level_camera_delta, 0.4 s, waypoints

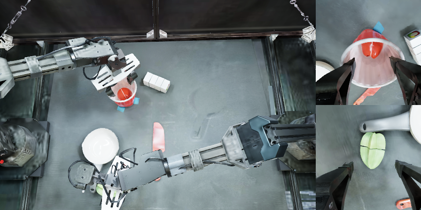R -149 883 57, -33 94 -1, 21 9 97, 67. L -130 849 371, 0 100 0, 80 0 60, 58. Camera 948, -1 94 34, 100 1 0

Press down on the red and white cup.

R487520500499510498501 L498467495499501502502
